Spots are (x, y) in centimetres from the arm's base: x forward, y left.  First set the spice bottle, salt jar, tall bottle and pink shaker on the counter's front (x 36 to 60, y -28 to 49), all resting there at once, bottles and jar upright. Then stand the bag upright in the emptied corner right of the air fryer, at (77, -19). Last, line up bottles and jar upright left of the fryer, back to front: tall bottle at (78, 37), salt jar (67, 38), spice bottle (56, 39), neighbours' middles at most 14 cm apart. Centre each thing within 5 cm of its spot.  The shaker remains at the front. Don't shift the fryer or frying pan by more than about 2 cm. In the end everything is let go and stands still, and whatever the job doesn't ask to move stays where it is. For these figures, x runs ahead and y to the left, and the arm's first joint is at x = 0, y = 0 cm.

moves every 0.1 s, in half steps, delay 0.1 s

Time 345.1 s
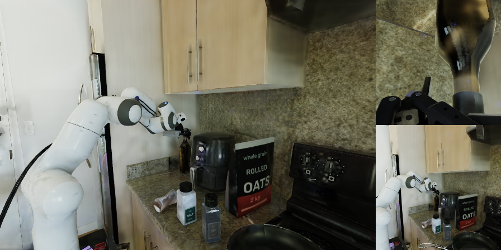C508 R499570568535574557415500553089e432508424

R476478376486508509500
R475494366483510512500
R474504358482510513500
R475502380485508510500
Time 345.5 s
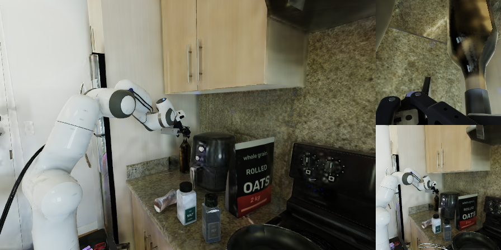C508 R498568557536577553417500556089e429501417

R474504379485508510500
R472506375485508510500
R473508365483510512500
R475504383486508512500
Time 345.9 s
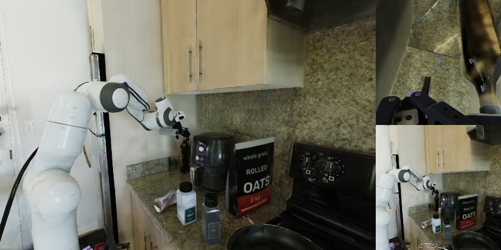C508 R497569545536580548420500560089e426495411

R475502378488508510500
R474502373486506509500
R475506364486506509500
R475502383487504507500
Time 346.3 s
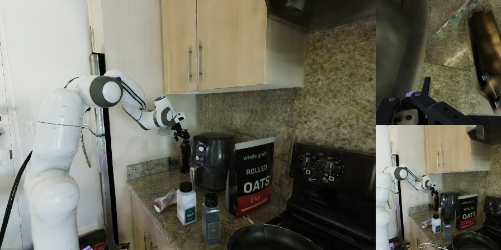C508 R497571533535583543423499564089e422491404

R474500379487506507500
R475500375487506507500
R473502365487508507500
R475500383490506507500
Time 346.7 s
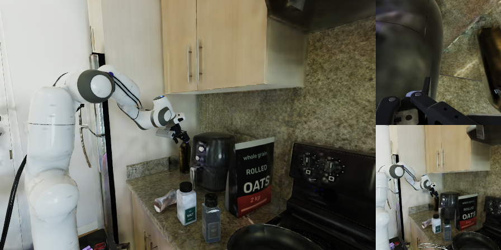C508 R497572521534585539426499567089e418488398

R475502380490506507500
R474504376490506507500
R475506366490506507500
R474504385492504506500
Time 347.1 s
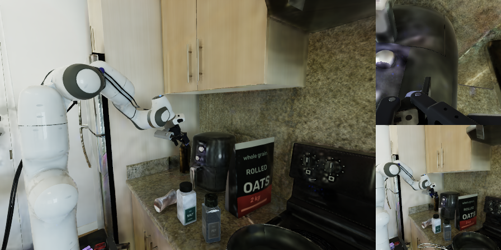C508 R497573509534587535429499571089e413485392

R474504382492504506500
R474504379492506506500
R475508369490508507500
R474506388492506506500
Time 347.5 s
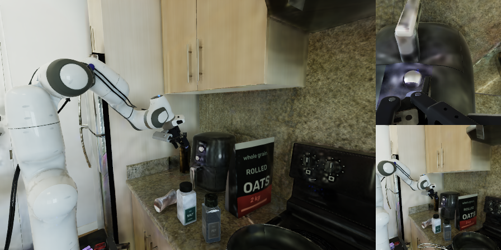C508 R497574497534588532432499573089e408483386

R474506385493506507500
R474508382493506507500
R475510372493506507500
R474508390493504507500
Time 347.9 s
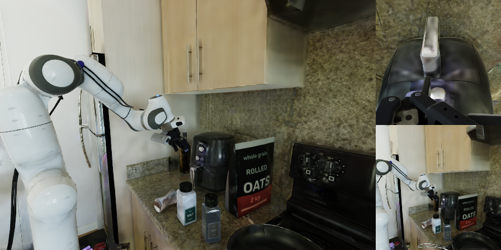C508 R497576485534590529436500577089e404483380

R471508388493504507500
R471510385493506507500
R472512375493508507500
R471508393495506506500
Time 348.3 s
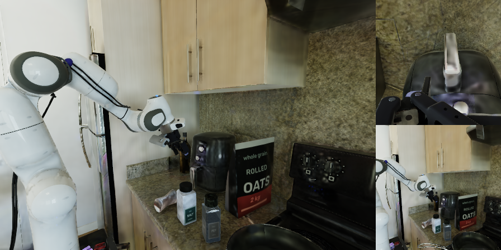C508 R497577473533591526439500579089e399482375

R470508392496506507500
R470510389496506507500
R471512379495506509500
R471510396496504507500
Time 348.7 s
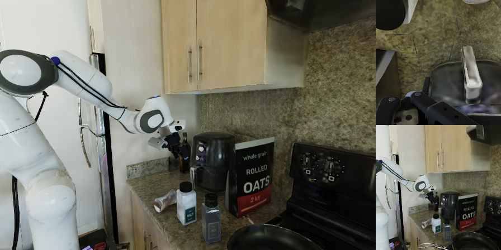C508 R498578460533592523443500582089e394483369

R470510395496504507500
R467512392496506507500
R468514388496506507500
R469512402497504506500
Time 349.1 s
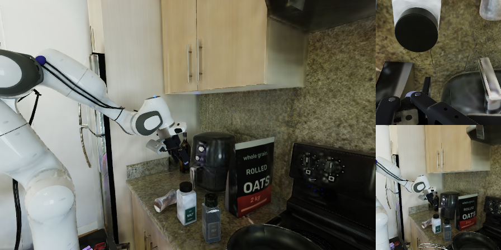C508 R498580448532592520447500585089e390484365

R469510410497504506500
R468510420497502506500
R468510426497502506500
R470510433
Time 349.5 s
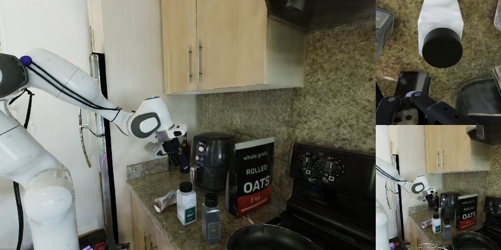C508 R498581438532593519450500587089e385485361

R470508441
R470508447496500504500
R470508453
R472508454
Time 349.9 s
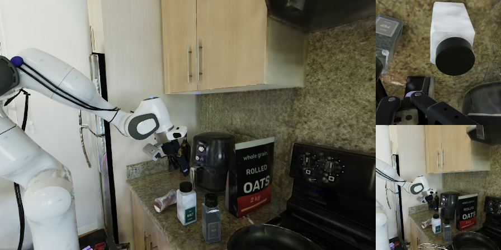C508 R498581433532593518451499587089e383486359

R472508454
R473508453
R473506458
R473504464
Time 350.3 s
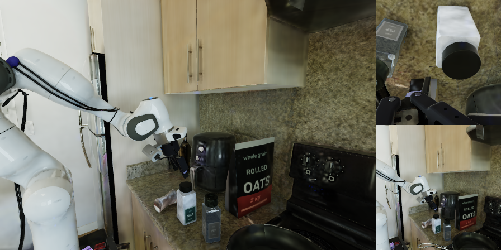C508 R498582430531593518452499588089e382486359

R474504470
R474506472
R474506472
R474506472
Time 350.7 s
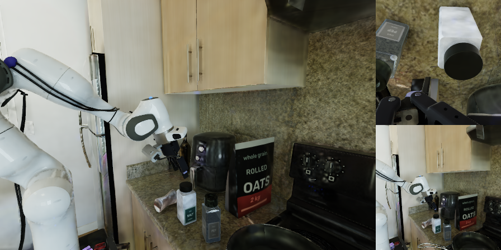C508 R497582429531593518452499588089e381486358

R477502478
R483500486
R489498495
R494500500
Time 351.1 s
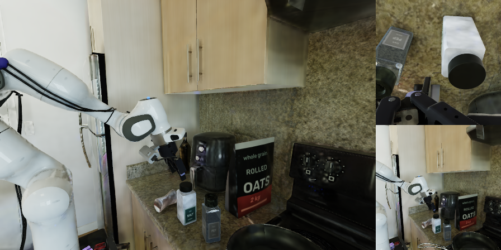C508 R495582426530594517451500587089e378487357

R499500504
R502502507
R503502506
R504502504
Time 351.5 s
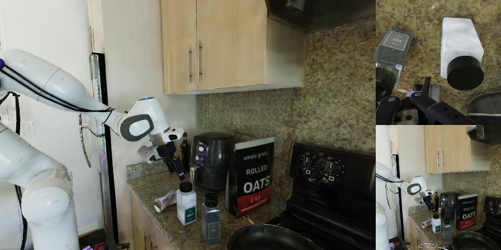C508 R494582426530594517451501587089e376488356

R506502503
R506502503
R506502503
R506502503
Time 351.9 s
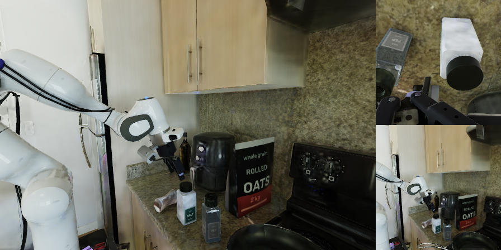C508 R494582426530594517451500587089e377488356

R506500503
R506498503
R506496503
R504498501
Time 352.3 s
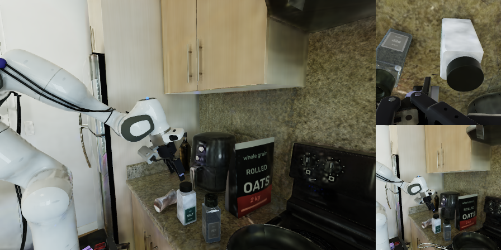C508 R494583426530594517451500587089e377488357

hold
hold
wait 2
R507528507500502500500
R516556512
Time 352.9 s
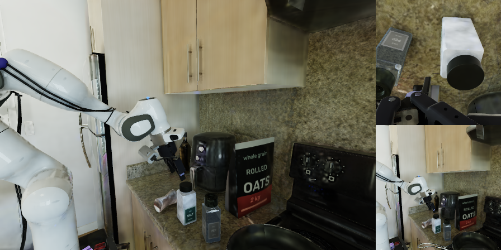C508 R494583426530594517451500587089e378487358

R517562514
R522576515
R522578515
R523572513
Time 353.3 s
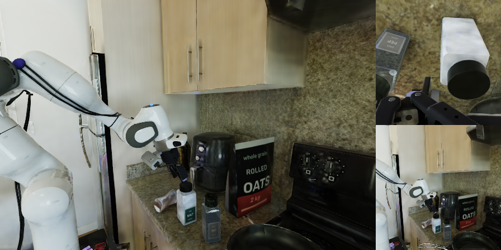C508 R497590428529594516451500587089e384485362

R517560511
R513550510
R512540508
R509532508
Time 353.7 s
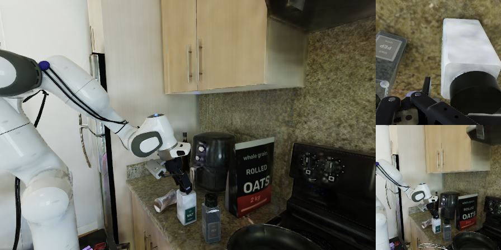C508 R500599429529594516451501587089e393483367

R509526508
R507524507
R507520507
R507520507
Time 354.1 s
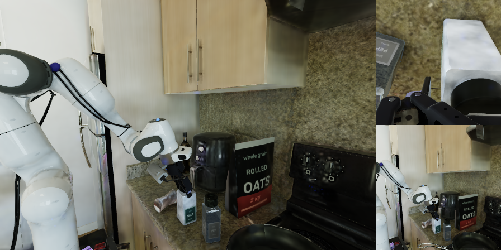C508 R501603430529595515451501587089e397482370

R507520507
R506514505
R504508504
R503502506
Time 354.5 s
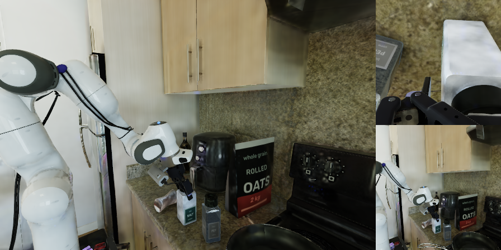C508 R501606430529595515451501587089e399482371

R503498506
R502498504
hold
hold
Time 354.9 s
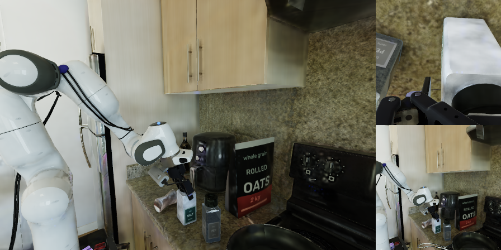C508 R502606430530594516451501587089e400482372

hold
hold
R496502502
hold
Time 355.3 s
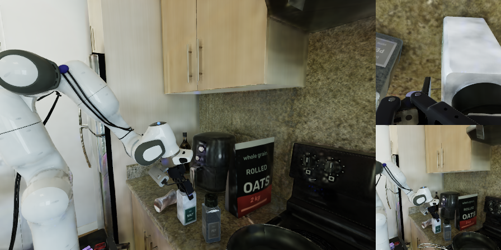C508 R502606431530594516451500587089e400482372

hold
hold
hold
hold
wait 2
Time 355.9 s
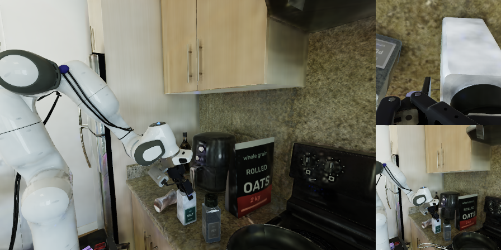C508 R502606431530594516452500587089e400482372

R501498499500500500460
R501500499500500500460
R501500499500500500460
R501500499500500500460
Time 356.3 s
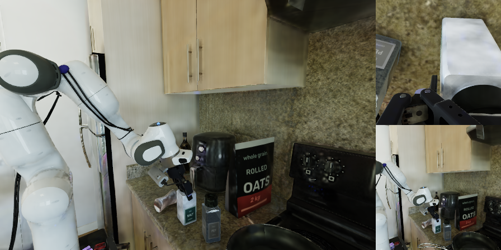C508 R502606431530594516452500587072e400482372

R500500497500500500460
R500500497500500500460
R500498497500500500460
R500498500
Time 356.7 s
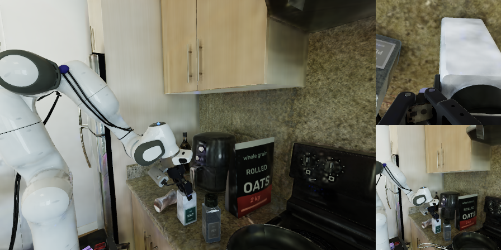C508 R502606431530594516452500587069e400482371

hold
R500498500
R500488500
R500480500
R500460500
R501440501
R503408511500498500490
R508382521501496499490
R511360544501492499490
R510350562501490499490
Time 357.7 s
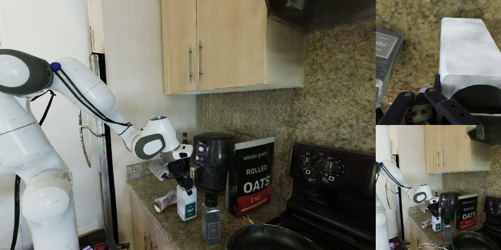C508 R502599432529594516451500587069e396483369

R501362586501486499490
R493378606500486500490
R482412612500486500490
R476438610500488503490
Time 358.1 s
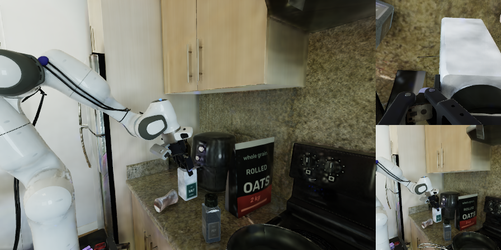C508 R503582443530594519446500584069e392483367

R476458607500490503490
R485470580499494504490
R487478581499494504490
R486482585499494504490
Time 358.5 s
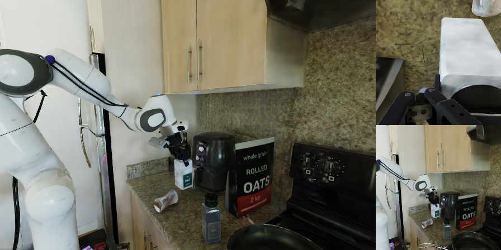C508 R498578456529594521441500581069e394483369

R482484598500492503490
R484482584500494503490
R483486588499494501490
R484488592499494501490
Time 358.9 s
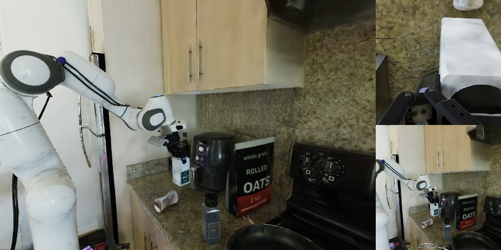C508 R495579467527594521438500578069e397482373

R482490601500492500490
R490488584
R490492587500494500490
R493494592501494499490
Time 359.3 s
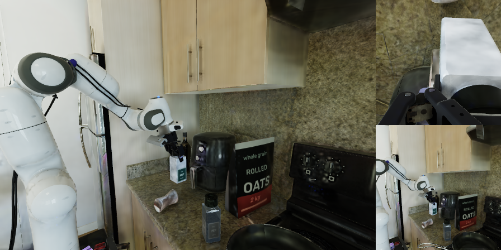C508 R490581478525594522435499576069e401482378

R490496601500492497490
R496492586501494496490
R496496592501494496490
R497498596501492496490
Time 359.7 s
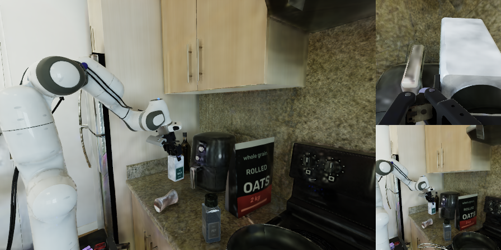C508 R487584488523595522433499574069e406483384

R495500605501492496490
R498496589501494496490
R499498595501494496490
R499500598503492497490
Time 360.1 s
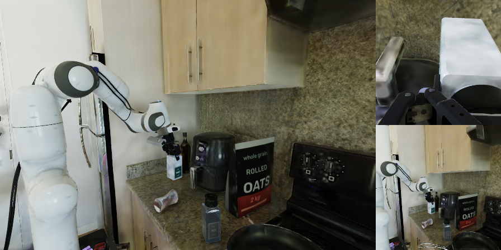C508 R484587499523595523430500572069e410484390

R496500609503492497490
R499496592503494497490
R499498598503494497490
R499498600501494496490
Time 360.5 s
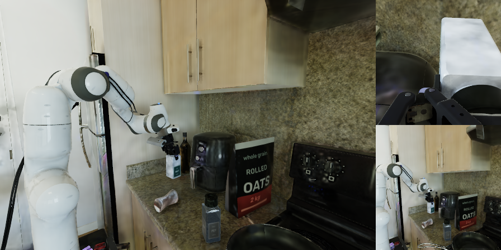C508 R481590510522595524428499569069e415487397

R496500609501492496490
R499496592503494497490
R496496595503494497490
R496494598501494496490
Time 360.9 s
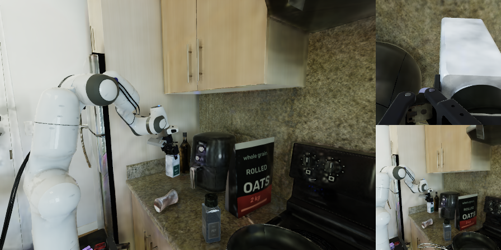C508 R479593522521595525425499566069e420491404

R495494608501492496490
R497490591
R496496592499496499490
R497500593499496499490
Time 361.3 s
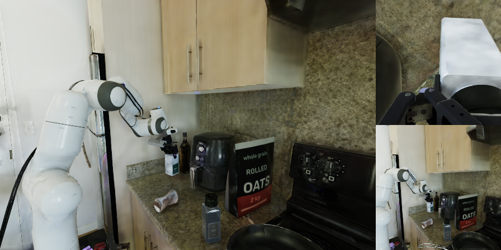C508 R477596533521594527423499563069e423495412

R496500598499494499490
R500494579
R502502568
R504506554
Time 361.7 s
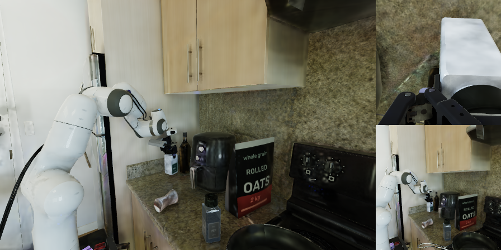C508 R474599544519594528421498561069e426501419

R506508547497500497490
R507504539
R509502531
R511498524
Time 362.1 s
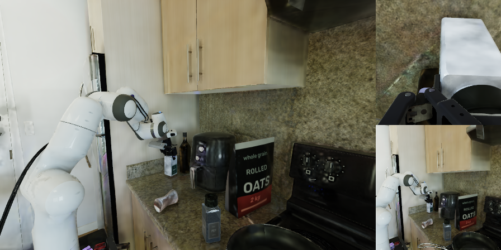C508 R473604549519594528420498560069e428505423

R513496518
R513494515
R512494517
R510498515
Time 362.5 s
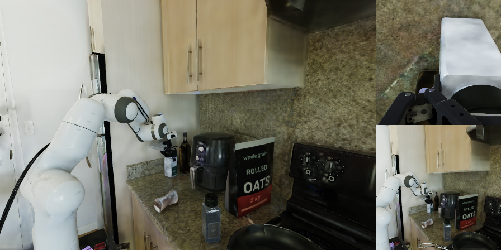C508 R473606550519594527420499560069e429506425

R509500514
R509500514
R510500512
R510500512
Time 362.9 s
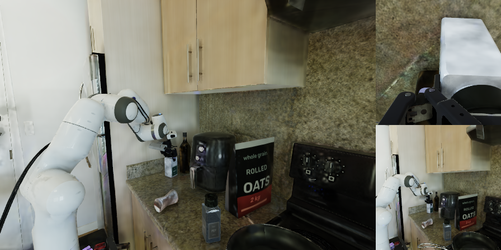C508 R473606550519594527420499560069e429507425

R510500512
R510500512
R509500511
R506500508
R502500504
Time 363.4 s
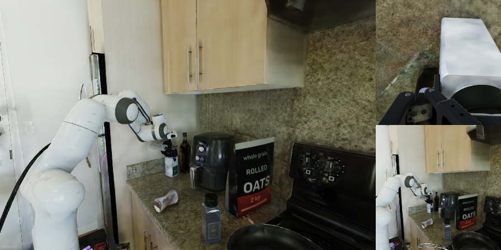C508 R474606551520594527420500560069e429507426

hold
hold
R498500496
R497500494
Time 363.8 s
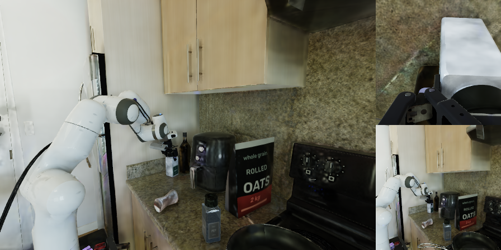C508 R475606552521594527420500561069e429508427

R497500494
R497500494
R497500494
R497500494
R497500494
R498500496
R498500496
R498500496
R498500496
R498500496
R498500496
R498500496
R498500496
R498498496500498500520
R498498496500498500520
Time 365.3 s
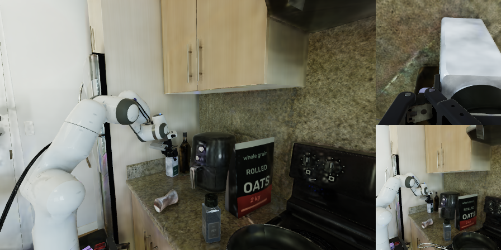C508 R475606552521594527420500561069e429508427

R498498496500498500520
R499496499503498500513
R493466490
R487436482
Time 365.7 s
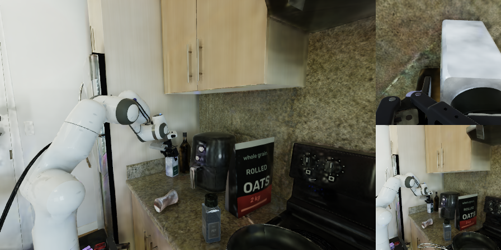C508 R475607551520594526420500561089e429507426

R481416465503500500500
R473410450
R472434424500504503500
R476462406500508503500
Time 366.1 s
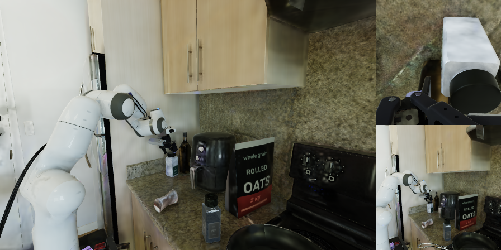C508 R473596548522594527421501561089e426502421

R482486417500506503500
R492498413500508503500
R500502412503510503500
R509502409506512503500
